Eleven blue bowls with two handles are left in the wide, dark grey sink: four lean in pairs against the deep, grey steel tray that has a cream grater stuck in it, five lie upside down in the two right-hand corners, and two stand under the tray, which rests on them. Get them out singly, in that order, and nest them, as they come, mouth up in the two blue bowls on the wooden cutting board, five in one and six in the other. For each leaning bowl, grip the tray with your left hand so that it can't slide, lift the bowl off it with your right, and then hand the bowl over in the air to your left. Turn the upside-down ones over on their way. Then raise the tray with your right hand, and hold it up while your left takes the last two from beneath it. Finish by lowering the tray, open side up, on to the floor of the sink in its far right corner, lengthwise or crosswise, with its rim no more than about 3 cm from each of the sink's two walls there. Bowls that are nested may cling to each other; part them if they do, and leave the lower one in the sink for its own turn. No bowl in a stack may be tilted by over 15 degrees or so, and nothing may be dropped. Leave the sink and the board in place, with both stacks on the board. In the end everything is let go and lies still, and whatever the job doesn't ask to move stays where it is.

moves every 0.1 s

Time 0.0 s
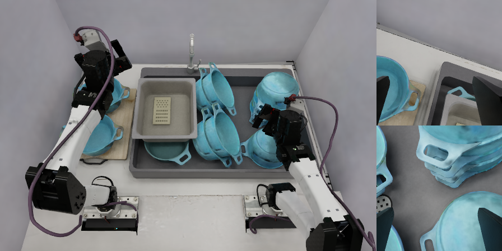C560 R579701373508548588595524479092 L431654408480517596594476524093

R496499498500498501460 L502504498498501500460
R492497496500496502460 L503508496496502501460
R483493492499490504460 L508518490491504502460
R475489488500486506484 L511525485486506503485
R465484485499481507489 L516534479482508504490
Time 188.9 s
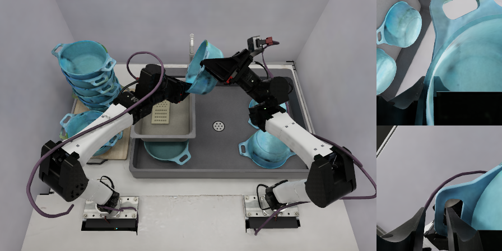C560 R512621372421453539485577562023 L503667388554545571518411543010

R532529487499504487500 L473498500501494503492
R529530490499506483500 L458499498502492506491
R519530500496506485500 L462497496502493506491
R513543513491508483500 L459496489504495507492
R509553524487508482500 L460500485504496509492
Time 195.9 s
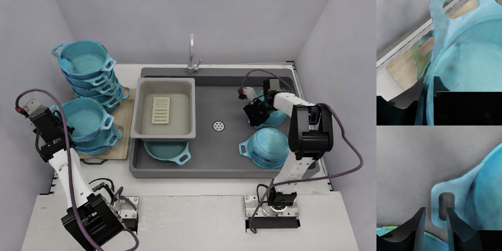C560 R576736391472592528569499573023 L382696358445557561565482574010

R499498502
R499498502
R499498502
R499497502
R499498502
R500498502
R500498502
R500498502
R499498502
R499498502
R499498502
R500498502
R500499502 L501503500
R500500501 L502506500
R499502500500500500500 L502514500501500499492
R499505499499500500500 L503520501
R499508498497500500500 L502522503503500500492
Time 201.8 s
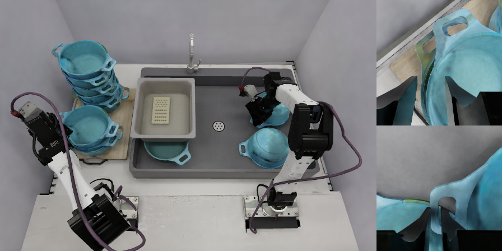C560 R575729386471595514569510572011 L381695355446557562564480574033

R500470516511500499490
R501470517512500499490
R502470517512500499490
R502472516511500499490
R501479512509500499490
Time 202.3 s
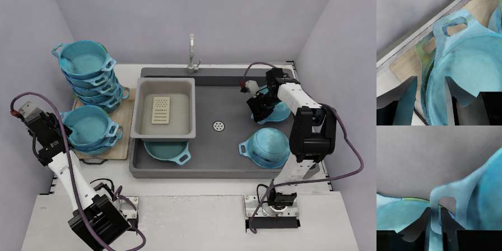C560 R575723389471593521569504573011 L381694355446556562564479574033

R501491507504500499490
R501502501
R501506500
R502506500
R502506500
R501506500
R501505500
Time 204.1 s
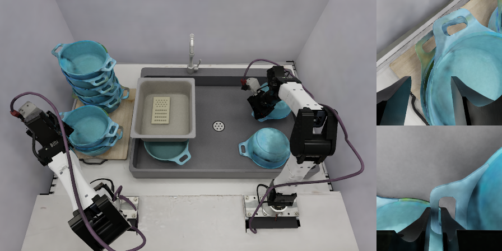C560 R576722390472593524570502572011 L381694355446557562564479574046

R472468496507506512490 L529490509502506490500
R472468496507505512490 L528493509501505490500
R466461495509505515490 L532494509501506488500
R464461494508506516490 L535495508500506486500
R462462492507506518490 L539494509500507485500
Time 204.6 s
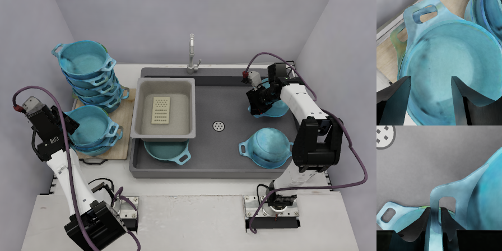C560 R568711390464587534576506565011 L391689359456559568566470569046

R459458491507506519490 L542493511500507484500
R458456492508506521490 L544494511500507483500
R461457493508506520490 L542496509499506483500
R461457492508505521490 L543496509498506483500
R461456493508505522490 L543494509498507482500
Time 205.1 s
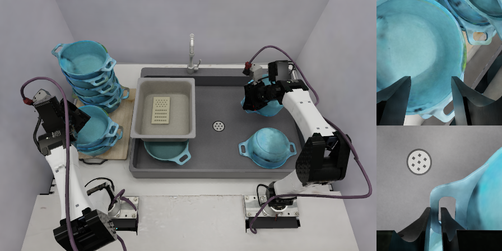C560 R557698388452576544580516558011 L405684363473563573566458562046

R463459494508504521490 L541495509498506483500
R462456494508504522490 L542494509498507483500
R462454494508503523490 L544494509498507483500
R465457494508502521490 L541494509498506484500
R466455494509502523490 L543493509498506483500
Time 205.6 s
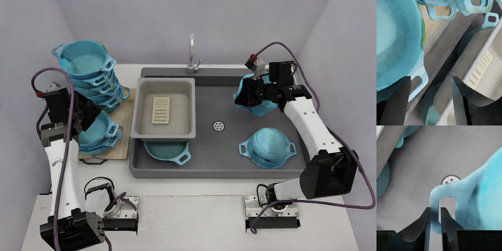C560 R547686386442563552579529553011 L418681368489565575564447556046

R465453493509502523490 L544492509498506483500
R468457494508501522490 L540493508498506484500
R467452494509500523490 L542492509498507484500
R467449494510500524490 L543491510498507483500
R471455494509500521490 L540492509497507485500
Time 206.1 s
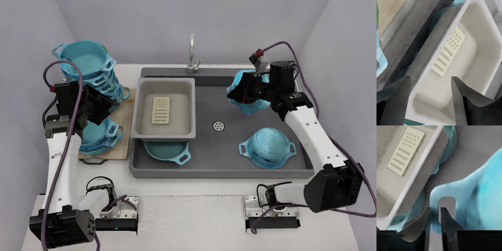C560 R537674384433544559574546550011 L433677372508565575557435550046

R470451492510499523490 L543491510498507484500
R470447492510499524490 L544489511498507483500
R474453492509498522490 L539490509498506485500
R473450491510498523490 L542487512499507484500
R473447490510498524490 L543484514500507483500
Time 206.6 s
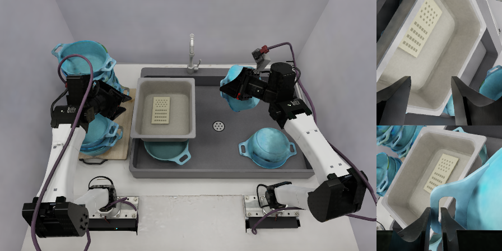C560 R529662383426526562563560550011 L446674375525565572549428548047

R476453490510498521490 L539485513501507485500
R476448490510498523490 L542484514501508484500
R478445491511499524490 L544482515501508484500
R481451492510499521490 L540483513501507486500
R481448490510499523490 L544482514501508484500
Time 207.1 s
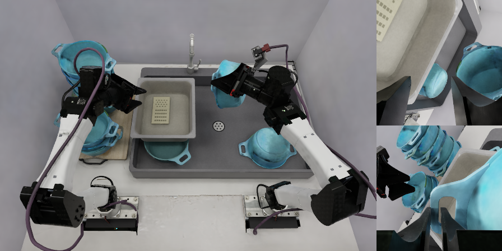C560 R520651380422506562547571552011 L460670379541560569541421545047

R481445488510499525490 L545481514501508483500
R484451489510499522490 L540483512501507485500
R483449488510498524490 L543482513501508484500
R484447488510498525490 L544480513501509484500
R487454490509499522490 L539481512501508485500
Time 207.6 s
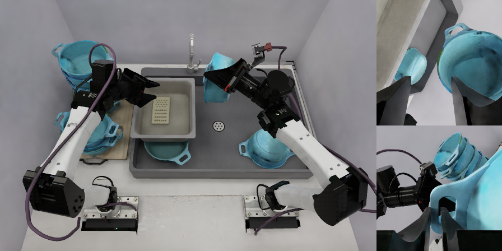C560 R513638377422485560528578555011 L473666384555553564530415544047

R486457490508498522490 L536482510501508487500
R488462492507498521490 L531485507501507488500
R489465493506498520490 L529485506502506490500
R492470493506498516490 L525487505502506491500
R495472493506499515490 L520489504502505493500
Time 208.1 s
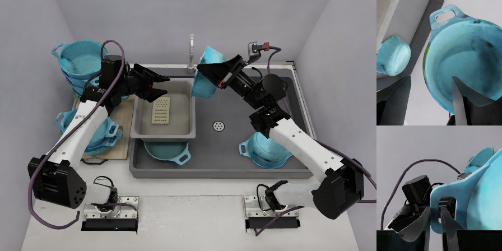C560 R508630376424471558513581557011 L480664387563547561523413543047

R496473492506499513490 L516490503502504494500
R496474491506499512490 L514492502502503496500
R496476491505499511490 L514493501501503496500
R497476492506499511490 L513494501501504497500
R498478493506499510490 L512495501501503497500
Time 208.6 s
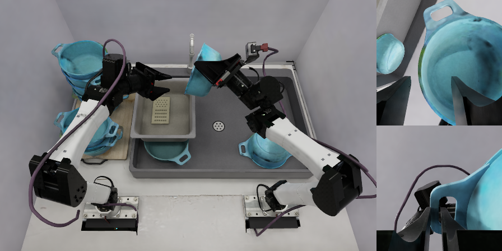C560 R506626376427463558504582557011 L483662388566544561520412542047

R498478492506499509490 L511496501501503498500
R498477492506499509490 L510496500501503498500
R499477491506499508490 L509497500501503499500
R500479491506499507490 L509497500501503499500
R502480492506499506490 L508498500501503499500
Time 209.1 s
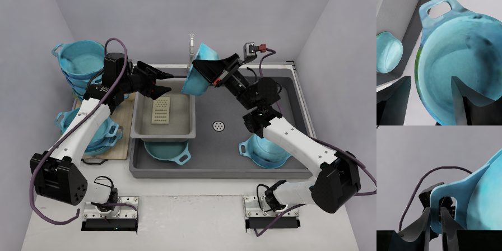C560 R505625376428461558501582557011 L484661388567544560520411542047

R502480491506499506490 L505498499
R502480491507499506490 L502499500
R502481491507499505490
R502482492506499505490
R501487494504500504490
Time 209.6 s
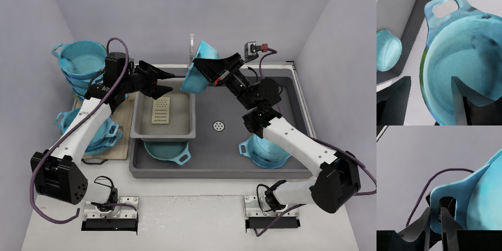C560 R505622374429456556498580560011 L485661388568543559520411541047

R501490496503500502490
R501494498
R501497500
hold
hold
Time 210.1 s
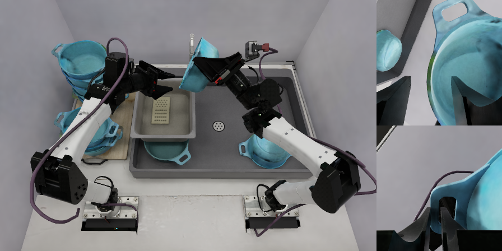C560 R505619373430454554496579562011 L485661388568543559520411541047

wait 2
L503501500
L507502500500499501500
L515505501499498502500
L521506502499496502500
L525508505499495503500
L525509508500494503500
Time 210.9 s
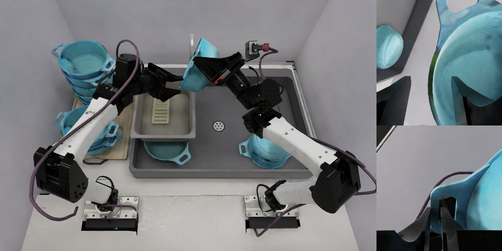C560 R505619373430453554496578562011 L493663386569545557522412542047

L521508510500493502500
L517506510501493502500
L509503510501494501500
L505500509502494501500
L500499508502495500500
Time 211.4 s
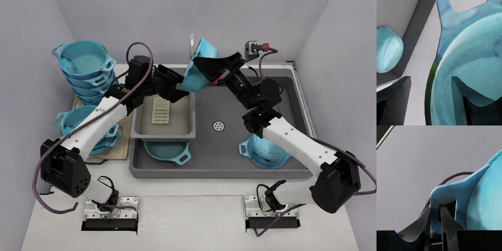C560 R505620373430454555497579562011 L500665387567546558523413543047

L499499507502495500500
L498499505501496501500
L498501504501497501500
L498501504501497501500
L498502503501497501500
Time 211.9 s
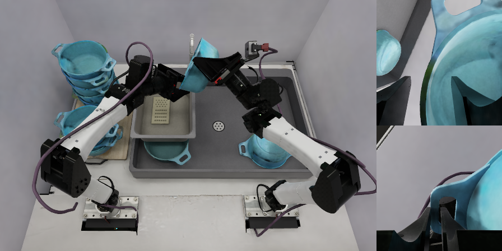C560 R505620374430454555497579561011 L500665388567545559522412543047

L498501503
L499501502
L499502501500499501460
L499502500499500500460
L500501499499500500465
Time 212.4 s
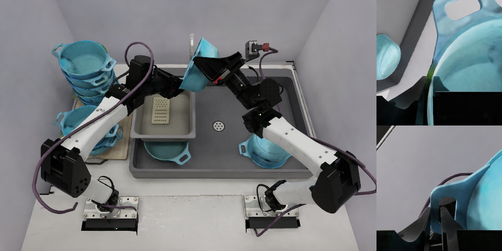C560 R505619374430454555497579562011 L500665389565546561522412543009

L500501499500500500492
L500501499500500500492
L500501499500501500492
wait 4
R500500500499500500514
R500500500499500500512
R500500500499500500511
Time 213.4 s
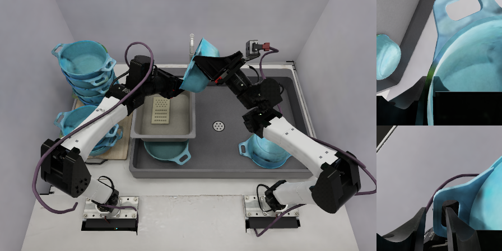C560 R505618373431453555496578563022 L500665389565546561522412543009

R500503501
R499506502
R499506502
R499506502
R499506502
R501507500
R503508499
R510513493
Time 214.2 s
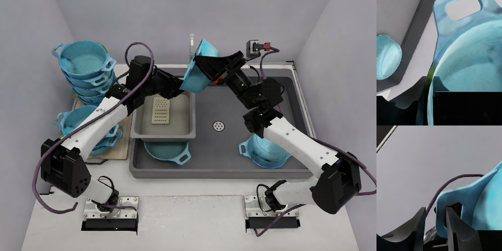C560 R505619373430453555497578562023 L500665389565546561522412542009

R516518487
R523526483498500497500 L496499498500499501492
R526532482497501494500 L491498497501498502492
R518529488496500494500 L491498497
R514538492492501489500 L479498492502496506492
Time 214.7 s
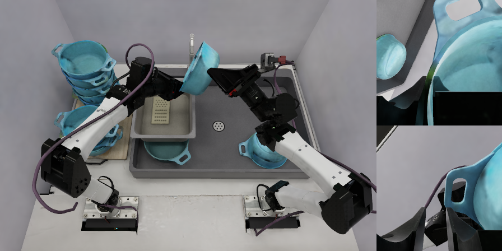C560 R516622366432453556499577563023 L499668388564548560525413544009

R511548498488502484500 L466494489504493509492
R508552503487502484500 L465490490505493508492
R507555504486503482500 L458488488506491510492
R505556506486503482500 L455491487506491511492
R506561507484504480500 L450498484505490514492
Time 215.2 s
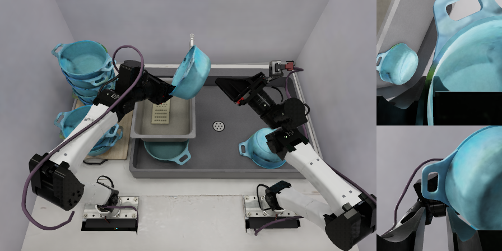C560 R521630363429467562512582557023 L488667384555552566531415542009

R504554507486503483500 L458501487504491512492
R505554506486503483500 L458500487504491512492
R506556505486502482500 L457501486504491513492
R509559505486503480500 L450502484503490515492
R506552504488502483500 L457500486503491512492
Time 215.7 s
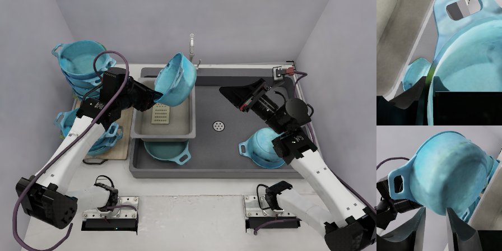C560 R526641363429484569527584547023 L474668378541556572539418541009

R506553503487502483500 L457499485503491513492
R506554503487502483500 L457502484503492513492
R509556503486502481500 L451504482502491515492
R508548502489502484500 L458503485502492513492
R508548501489501484500 L458502484502492513492
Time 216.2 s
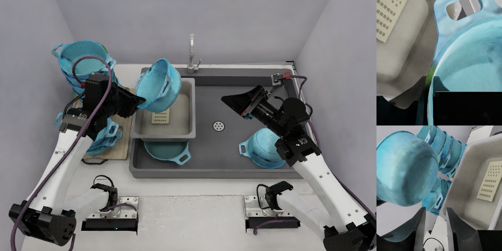C560 R529652364431501572541583538023 L460667373528558577547422542009

R509547500489501483500 L458503483501492514492
R511549501488502482500 L451506481500491515492
R509542501490502485500 L459504484500492513492
R510541501490502484500 L459504483500492513492
R511540501490502484500 L459506482499492514492
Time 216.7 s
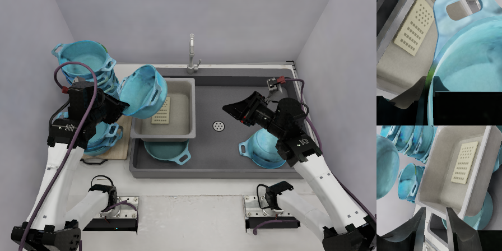C560 R532665363433520572555578529023 L446668367513559580555429544009

R513543502490503482500 L453507481499491515492
R511535503491502485500 L461505483499493513492
R511536503491502484500 L461505484499493513492
R512536503491502484500 L460505484498493514492
R514540503491502482500 L454507483498492515492
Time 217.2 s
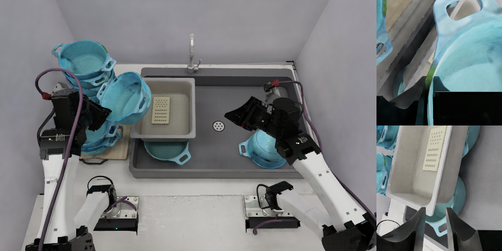C560 R536676362440537571568571521023 L430669361495560580560438550009

R511533502492502485500 L465505485498494512492
R512535502492502484500 L466506486497496513492
R513536501491502484500 L466505488497497513492
R514540502490502482500 L458507488496495514492
R511533501492501485500 L468505490497496511492
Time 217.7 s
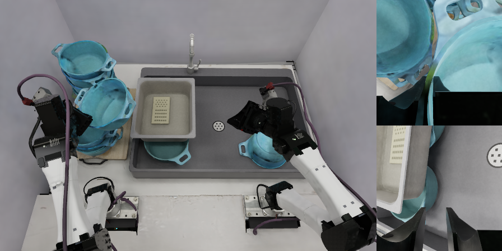C560 R540686363449552569579560512023 L414672357476561576563450559009

R511534500491500484500 L470504493497497512492
R511535499491500484500 L469504496497498512492
R512540499490499482500 L459505497497495514492
R513544498489499481500 L451506502497493516492
R514545497488499480500 L451505507497494517492
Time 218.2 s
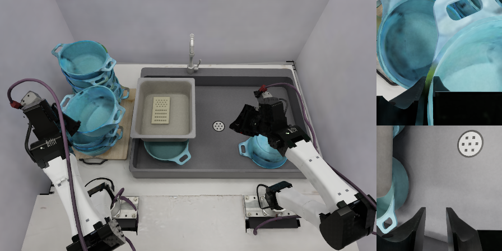C560 R544697364460566564588547506023 L401675353463561570566463566009

R514545496488499480500 L452504510497494517492
R517550495487499478500 L452509511496493516492
R519553494486499476500 L453511511497492516492
R517546494488498479500 L462508509498493513492
R519549492486498479500 L470506507501494511492
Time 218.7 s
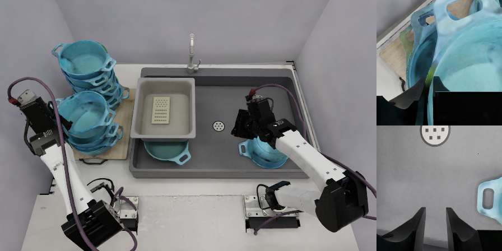C560 R548711364476579556596528502023 L388684357453562563567479571009

R520550491486498478500 L476504506502494509492
R518545491487498481500 L482503504503495507492
R518545490488498483500 L486500503502495506492
R517540490491498486500 L488496502503496505492
R517539490492498487500 L489495502503496504492
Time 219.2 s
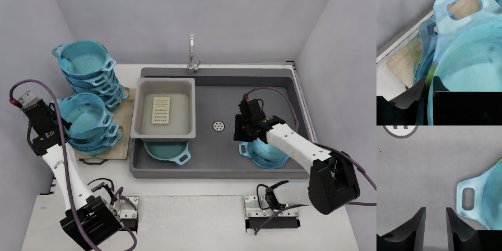C560 R552721364488587547599513501023 L385687358449560562566482573009

R514532491493498489500 L492496502503497503492
R512528493495499492500 L493495501502497502492
R511524494496499494500 L493494500502497502492
R511525493496499494500 L493494500502497502492
R511526492495499494500 L493494500502497502492
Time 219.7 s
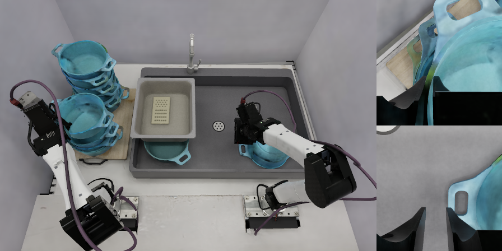C560 R554728364492589545600508502023 L384687358448559562567482572009

R510524492495499494500 L493494500502497502492
R511523492496499495500 L494495500502497502492
R511523492496499495500 L496496500
R512522492496500496500 L498497500
R510519492496500496500
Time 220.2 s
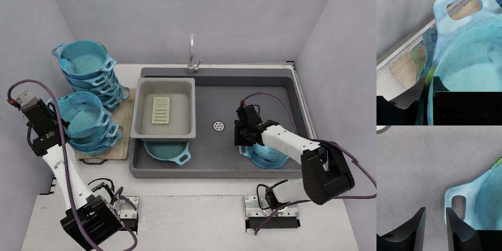C560 R555732364493589545600507502023 L382686358446557561565483574009

R509517492496500496500
R508515491495499496500
R508515490495499496500
R508515490495499496500
R508515490495500496500
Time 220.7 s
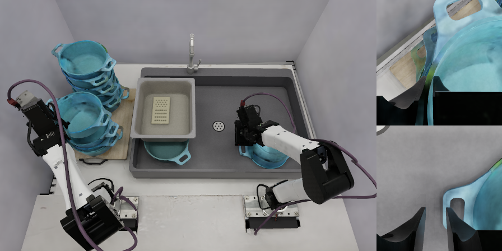C560 R556733364494589544600506503023 L382686358446557561565483574009

R507513490495500496500
R505508494497500497500
R503503497
R502500498
hold
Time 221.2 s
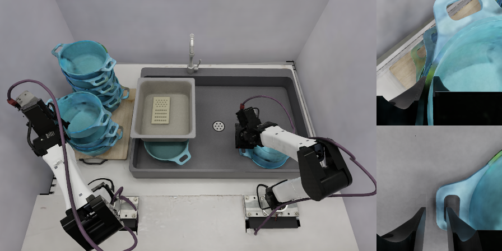C560 R557736362496591542600503503023 L382686358446557561565482574009

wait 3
R500500499 L501503500
R501500499 L501507501
L501515501
R502500499 L501523502501500500492
R502500499 L501529501
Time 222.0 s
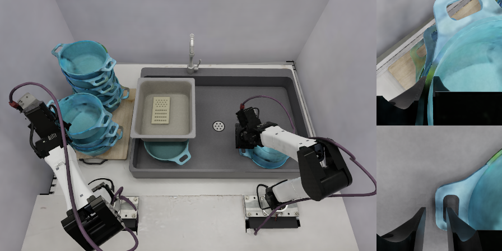C560 R558736362496591542600503503023 L383690358445557562565482574009

R502500499 L501529502
L500521503
L499515504
L499510504
L499509504
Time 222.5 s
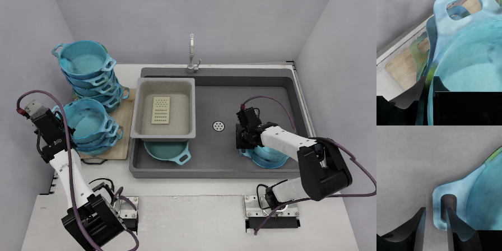C560 R558736362497591541600502502023 L383697358446557561564481574009

R500500500 L500509503
R500501499499500500500 L500510502
R500504498 L500509501
R500506498497500499500 L500508501
R500509496496500499500 L500507500
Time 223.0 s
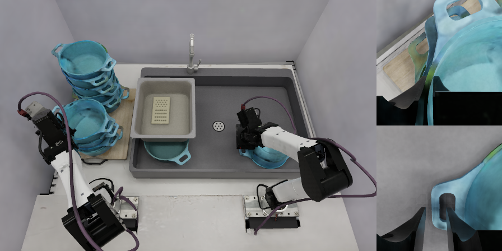C560 R559736361497591541600502502023 L383698358445556563565480574009

R500511496495500498500 L500506500
R501513495494500498500 L500506500
R501513495494500498500 L500506500
R501511496495500499500 L500506500499500500525
R500509497496500499500 L500505500499500500525
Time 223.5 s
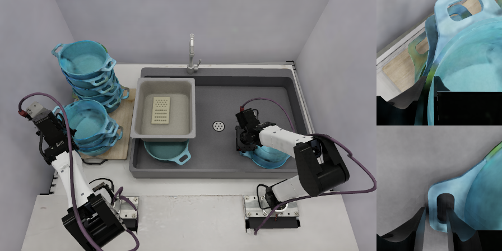C560 R559739360499593537600500502023 L382698359445555563565480574020

R500507498497500499500 L500504500499500500523
R499506498 L502508497496501499500
R499505498 L503507495495501498500
R499504498 L503503495495501498500
R499504499 L501492493495501498500
R499504499 L500480492496501498500
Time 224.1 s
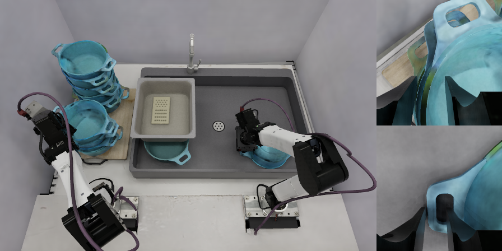C560 R560740360499593536600500502023 L382697359444554563564480574033

R499504499 L498466491497501498500
R500504499 L496457491
R500504499498501500477 L499467492497502499500
R500504499498501500477 L503481493495503498500
R500504499498500499485 L507495494494504497500
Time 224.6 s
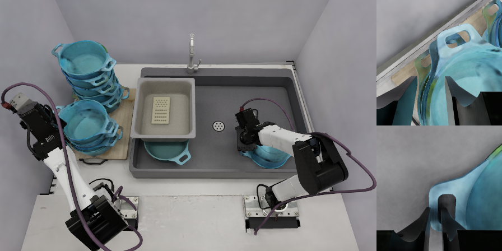C560 R559740360499593536600500502011 L379684357442552562562480575033

R500504498498500500489 L507501494494504496500
R500504498498500500489 L506499496496504497500
R500504498498501500489 L504497497497504498500
R499501498 L503495498498503499500
R499497498 L503494498498503500500
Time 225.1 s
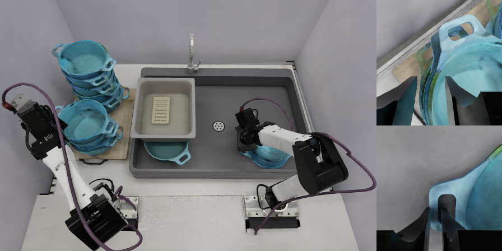C560 R559740360499593536600500502012 L380685356444555562563480575033

R500487498 L503495499498503500500
R500476498 L503498499
R499467499 L502501499
R498461503 L501502499
R497460507504500501490
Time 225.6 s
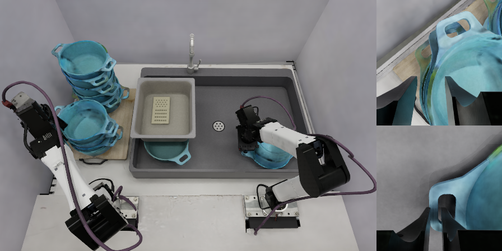C560 R560736358500595531600499503012 L381684356446556562565481574033

R498465506504501501490
R499472505503501500490
R500475505503501500490
R499476507504501501490
R499475508505501501490
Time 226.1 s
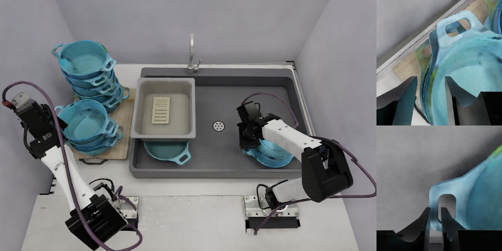C560 R560730357500595530600499503012 L381684356446557562565481574033

R498474509505501501490
R497474510505501501490
R497475510505501501490
R498478509506501501490
R499481508506501501490
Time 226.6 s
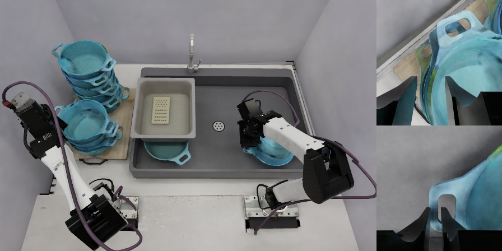C560 R560726357501596530600499503012 L381684356446557562565481574033

R499483508506501501490
R499484509506501501490
R498485509505501501490
R498485509505501501490
R498486509505501501490
